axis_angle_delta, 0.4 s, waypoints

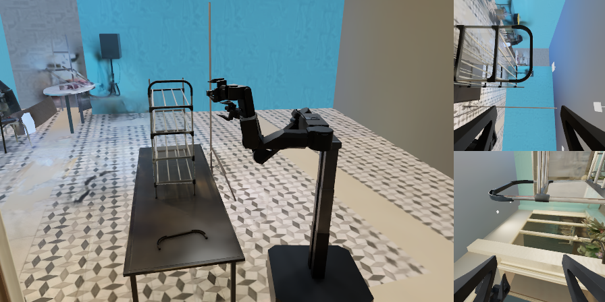R 653 -171 590, 90 36 26, 25 7 -97, 74. L 695 122 766, 73 -68 -1, 1 0 100, 72. Base. Camera 591 1921 1074, 1 -94 -34, -100 -1 0

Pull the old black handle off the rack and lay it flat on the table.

right position: 0.0 0.0 0.0; gripper: 7.4
left position: 0.0 0.0 0.0; rotation: 0.28 0.06 0.96 0.1; gripper: 7.2
base: 1.8 -0.9 -0.5
